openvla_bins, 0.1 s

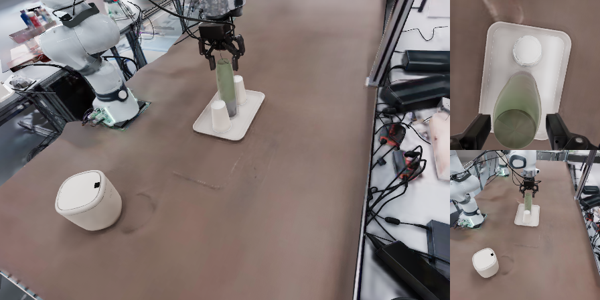R -2 -288 846, 12 65 75, 96 11 -26, 63. Camera 651, -12 -66 -75

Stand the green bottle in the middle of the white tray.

127 122 121 128 128 128 255
